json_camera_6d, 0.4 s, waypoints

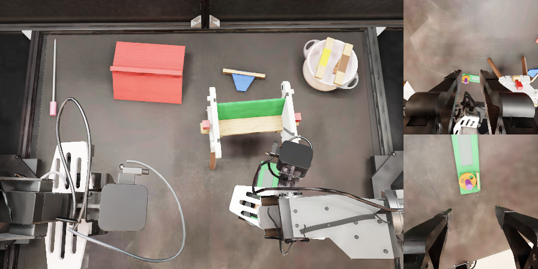R 129 145 562, 10 21 97, 95 26 -16, 55. L -135 102 452, 31 19 93, -1 -98 20, 21. Camera 705, -1 -20 -98
{"right": {"position": [0.129, 0.145, 0.562], "rotation": [0.284, -0.943, 0.173, 0.953, 0.258, -0.158], "gripper": 0.055}, "left": {"position": [-0.135, 0.102, 0.452], "rotation": [-0.949, 0.071, 0.306, -0.008, -0.979, 0.203], "gripper": 0.021}}

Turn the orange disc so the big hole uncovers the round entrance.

{"right": {"position": [0.132, 0.143, 0.552], "rotation": [-0.102, -0.973, 0.205, 0.994, -0.109, -0.020], "gripper": 0.055}, "left": {"position": [-0.135, 0.102, 0.452], "rotation": [-0.950, 0.072, 0.304, -0.009, -0.979, 0.202], "gripper": 0.022}}
